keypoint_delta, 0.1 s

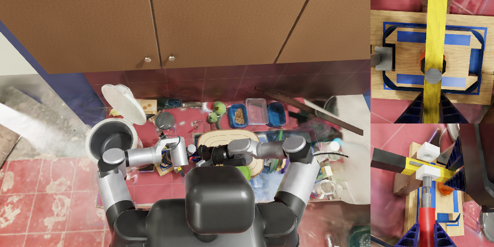R 23 1188 336, -77 64 4, -41 -55 73, 18. L -75 1216 349, -16 96 23, 84 1 55, 17. Camera 1307, -1 91 41, 100 1 0

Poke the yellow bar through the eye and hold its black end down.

R495500497492490513507510487 L504502499490500492518501511
